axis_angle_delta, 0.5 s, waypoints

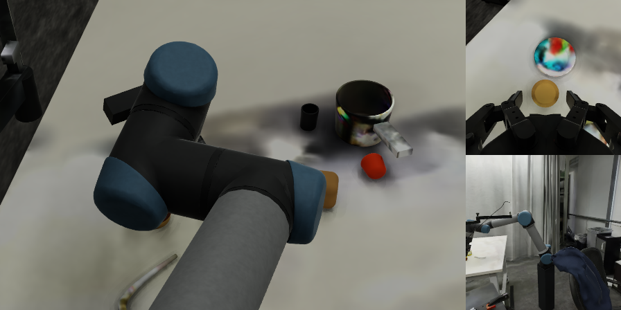R 705 -254 867, 36 10 -93, 26 -97 -1, 75. Camera 15 -147 1561, 71 -23 -67, -31 -95 0

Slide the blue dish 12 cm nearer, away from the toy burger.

position: -0.8 -0.4 4.1; rotation: -0.46 -0.89 -0.06 0.5; gripper: 7.5
